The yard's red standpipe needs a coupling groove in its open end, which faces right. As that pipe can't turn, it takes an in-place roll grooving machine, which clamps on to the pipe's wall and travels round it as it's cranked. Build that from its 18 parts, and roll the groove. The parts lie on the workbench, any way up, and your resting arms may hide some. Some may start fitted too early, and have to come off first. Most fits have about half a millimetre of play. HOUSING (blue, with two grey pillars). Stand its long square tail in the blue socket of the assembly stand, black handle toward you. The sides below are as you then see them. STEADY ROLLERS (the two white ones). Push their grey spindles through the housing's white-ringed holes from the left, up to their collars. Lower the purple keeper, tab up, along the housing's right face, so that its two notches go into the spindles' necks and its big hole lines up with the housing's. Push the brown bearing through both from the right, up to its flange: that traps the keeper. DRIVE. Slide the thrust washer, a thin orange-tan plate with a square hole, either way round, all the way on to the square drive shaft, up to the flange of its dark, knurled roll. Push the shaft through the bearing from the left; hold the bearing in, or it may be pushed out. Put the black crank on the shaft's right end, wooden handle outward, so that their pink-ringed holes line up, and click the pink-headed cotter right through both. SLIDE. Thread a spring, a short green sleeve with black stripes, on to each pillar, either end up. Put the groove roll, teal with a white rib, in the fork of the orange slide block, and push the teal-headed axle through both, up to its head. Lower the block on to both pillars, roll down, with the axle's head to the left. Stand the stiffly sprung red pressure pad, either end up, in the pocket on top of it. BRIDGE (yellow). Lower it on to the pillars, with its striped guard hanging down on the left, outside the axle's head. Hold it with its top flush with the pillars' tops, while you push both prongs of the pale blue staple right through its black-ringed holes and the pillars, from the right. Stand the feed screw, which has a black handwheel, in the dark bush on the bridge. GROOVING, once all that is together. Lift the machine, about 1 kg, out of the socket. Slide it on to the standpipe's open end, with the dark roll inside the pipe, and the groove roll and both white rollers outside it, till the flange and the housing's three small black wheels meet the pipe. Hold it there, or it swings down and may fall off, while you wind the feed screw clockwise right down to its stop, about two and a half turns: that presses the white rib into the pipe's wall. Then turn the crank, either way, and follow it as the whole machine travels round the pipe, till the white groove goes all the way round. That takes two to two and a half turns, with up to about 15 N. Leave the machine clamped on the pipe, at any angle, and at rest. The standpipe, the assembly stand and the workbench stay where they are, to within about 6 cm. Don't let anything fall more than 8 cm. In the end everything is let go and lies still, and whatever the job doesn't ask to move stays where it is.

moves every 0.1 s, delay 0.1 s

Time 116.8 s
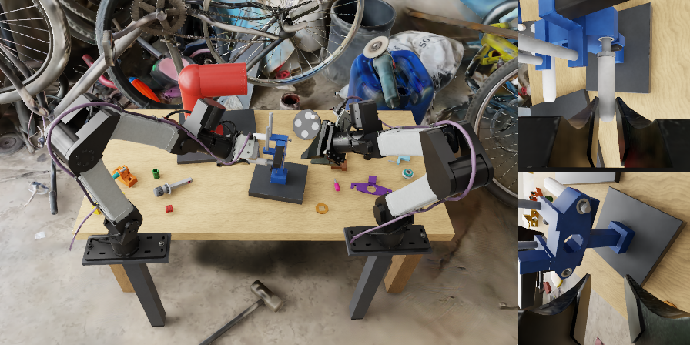C548 R536715455430555546569570521038 L498714449580557519485550415018

L510499500
L507499499
L504499500
L503499500
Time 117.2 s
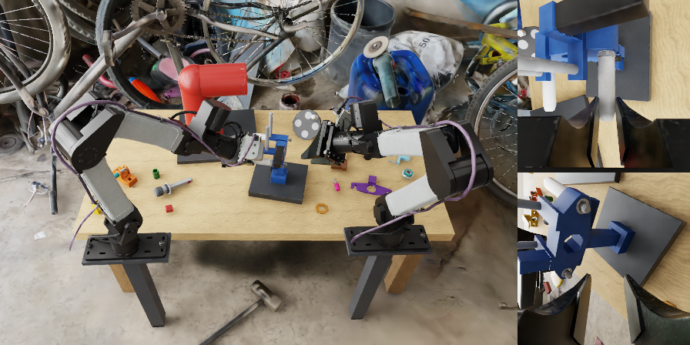C548 R536715455430555546569570521038 L500714449580557519485550415018

L503499500
L503499500
L503499500
L503499501
L502499501
L502499500
L502499500
L502499500
L502499500
L502499500
L502499500
hold
L502499500501501499524
L502499500501501499524
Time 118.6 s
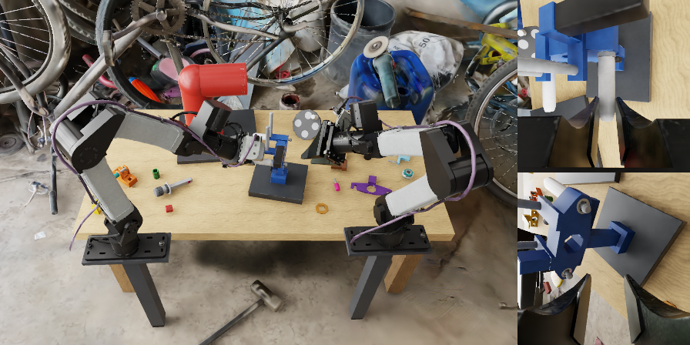C548 R536715455430555546569570521038 L502713449581555520486552415030

L501499500500501500521
L494506499497499503500
L491509498496499504500
L491509498496499504500
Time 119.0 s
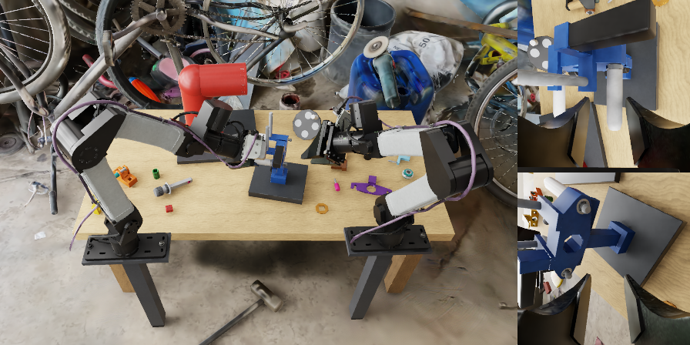C548 R536715455430555546569570521038 L503711449583552520486554417041

L492509497496499504500
L493508497497500504500
L494507498497500503500
L496504499
L498501500
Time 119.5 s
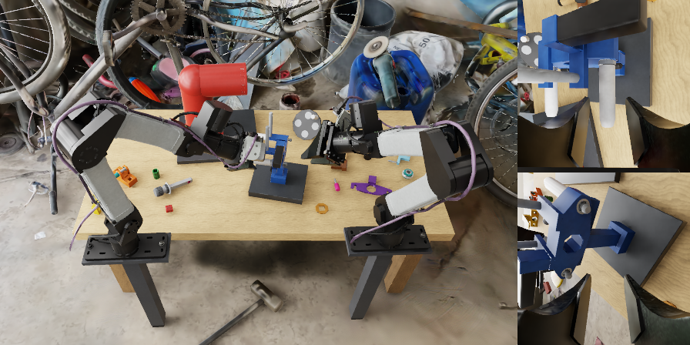C548 R536715455430555546569570521038 L502714448581556518485550415041

hold
hold
L501498502
L501498502
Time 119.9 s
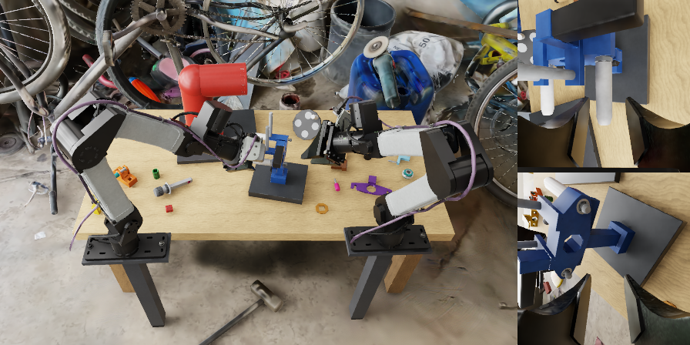C548 R536715455430555546569570521038 L501714448581556518484549414041

L501498502
L501498501
L501498501
L501498501
L501498501
R509509497495502495500 L501498501
R517519494490504490500 L501498501
R533526495483507481500 L501498501
R545527497478509475500 L501498501
R555523501476510471505 L501498501
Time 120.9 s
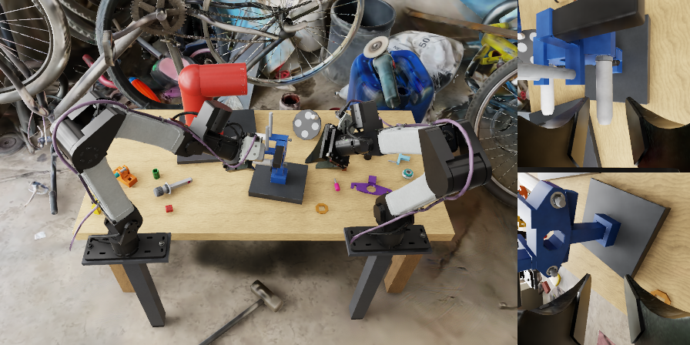C548 R543720455440567543577563508038 L501714448581556518484549414041

R560522497474509469505 L501498501
R565520492470506468505 L501498501
R567518488467504469500 L501498501
R569513484464501470500 L501498501
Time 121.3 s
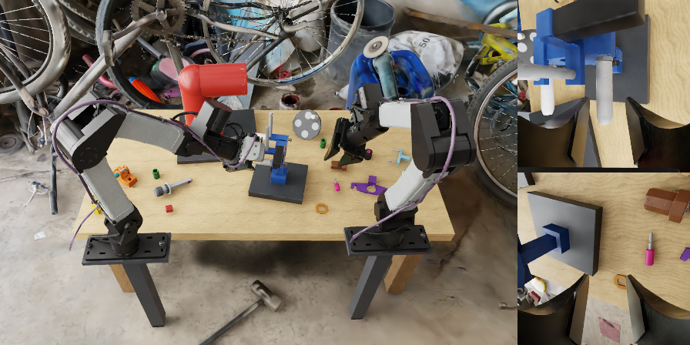C548 R562724462468591527592537485043 L501714448581556518484549415041

R570510479461499472500 L501498501
R569506481461497476500 L501498501
R567504484461496479500
R554510489469496484500
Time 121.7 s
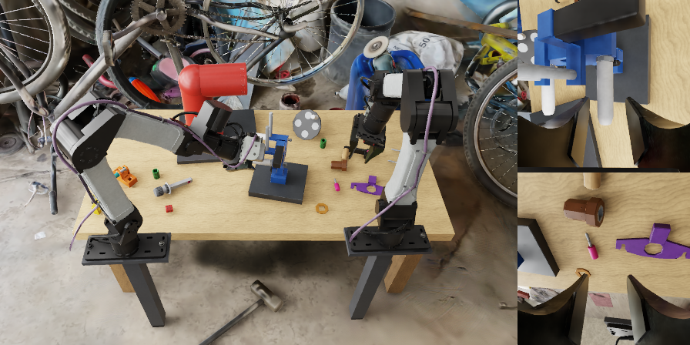C548 R580727466487599503596513475043 L501714448581556518484550415041

R542516493477496489500
R524517486483496493500
R512514484488497496500
R505507484491497498500
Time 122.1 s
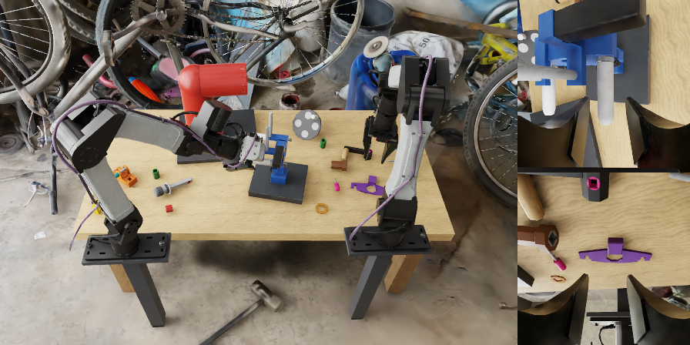C548 R589733468495599490597502475043 L501714448581556518484550415041

R504503485492498498500
R504503485492498498500
R503503485492498498500
R503503486492498499500
R503503486492498499500
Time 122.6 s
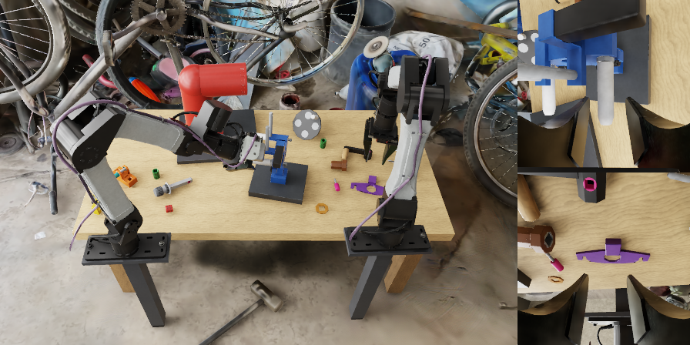C548 R589733468495599490597502476043 L501714448581556518484550415041

R503502486493499499500
R502500487494499499500
R501498490495500499500
R500499492496500500500
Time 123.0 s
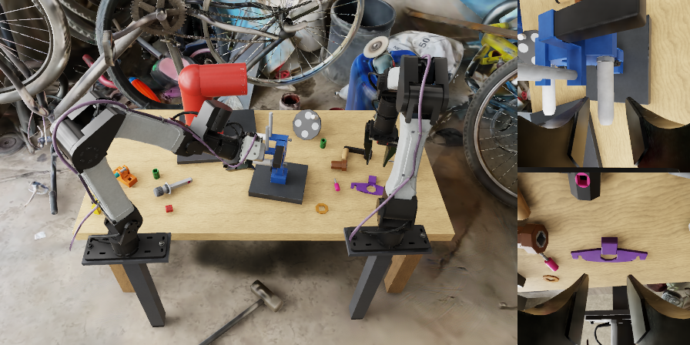C548 R590734466497599485597500477043 L501714448581556518484550415041

R500499495
R500500498
hold
hold
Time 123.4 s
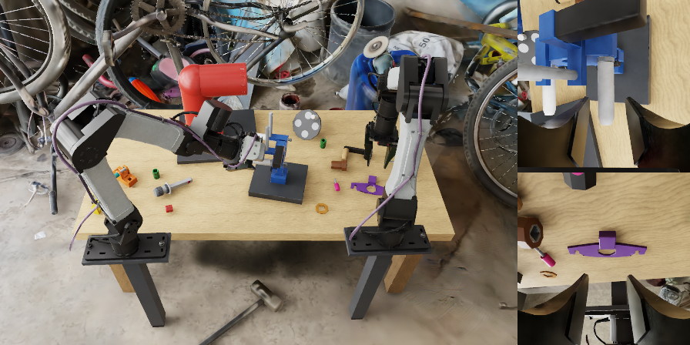C548 R590733464497598483597499477043 L501714448581556518484550415041

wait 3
R500506506504500500500
R500512512506500500500
R499523510506500500500
R499533508506499500500
R499533503504499500495
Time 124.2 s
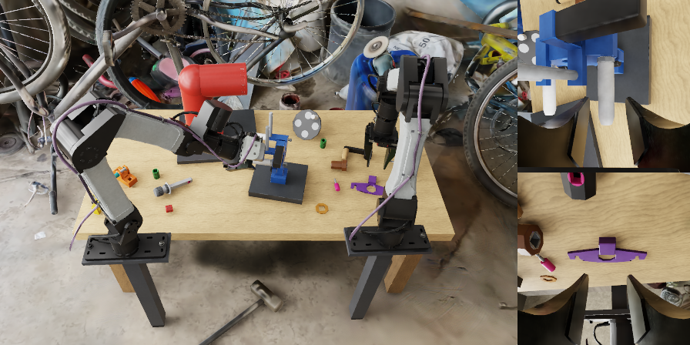C548 R590739464497598483597499477043 L501714448581556518484550415041

R498528504504500500495
R499522506504500500494
R498520506504500500500
R498518503503500500500
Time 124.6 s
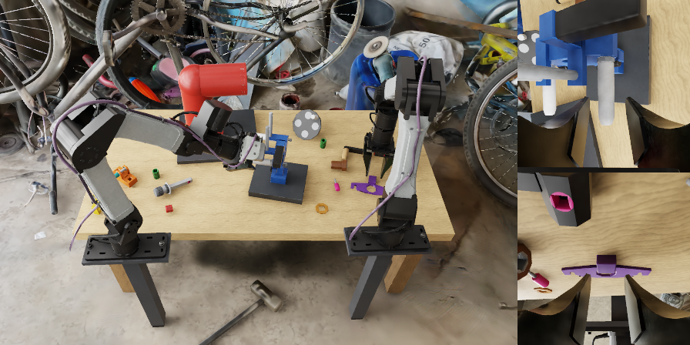C548 R590745463497598482597499477037 L501714448581556518484550415041

R498515500502500500500
R498511501
R498508504503500500500
R498506505503500500500
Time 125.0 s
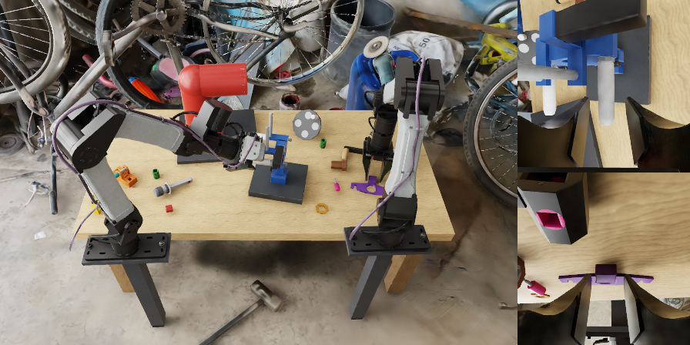C548 R590747462497598481597499477037 L501714448581556518484550415041

R498505504503500500500
R498505505503500500500
R498505505503500500500
R498504504
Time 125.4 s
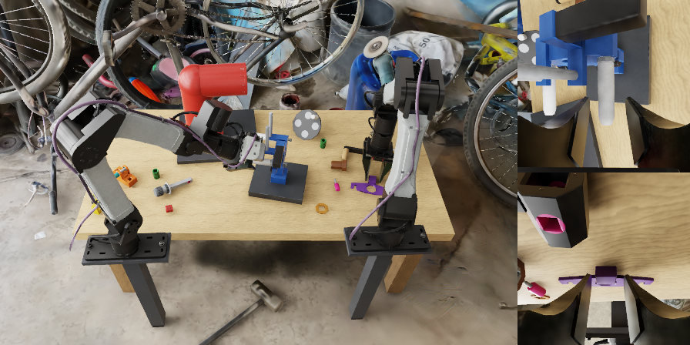C548 R590748463497598482597499477037 L501714448581556518484550415041

R499503502
R499502501
hold
hold
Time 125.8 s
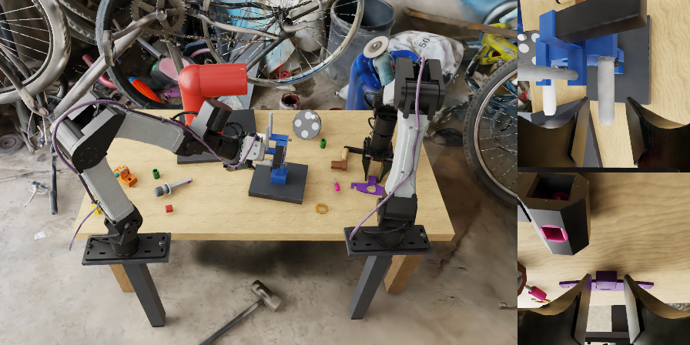C548 R590748463497599483597499477037 L501714448581556518484550415041

hold
hold
R499500499500500501464
R499500499500500501464
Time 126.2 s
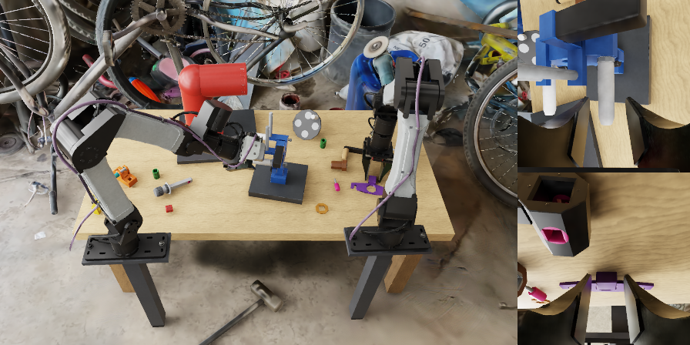C548 R590748463497599483597499477021 L501714448581556518484550415041

R499500499500500501480
R500500499500500500480
R500500499500500500480
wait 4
R499493495498500500490 L495500496499500502500
R499486491496500500490 L490499492498500503500
R499480496498500501490 L487493489497500503500
R498474500501499502490 L485487487497501502500
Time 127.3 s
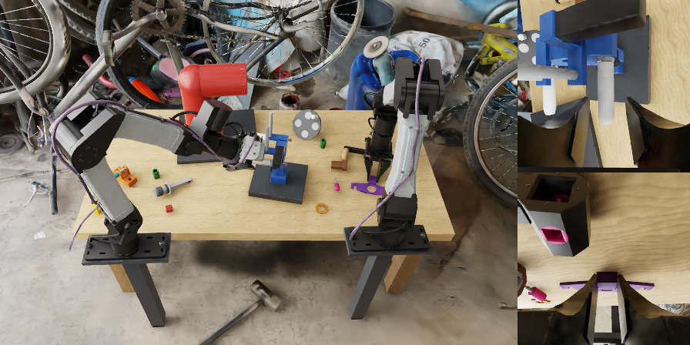C548 R590748462497598482597499477021 L500711448581556518485550415041

R486469514512495507490 L489479489497502496500
R474464528524491512490 L494474491496503492500
R457456533535484518490 L502474496493504486500
R443453537544477522490 L508476499491506482500
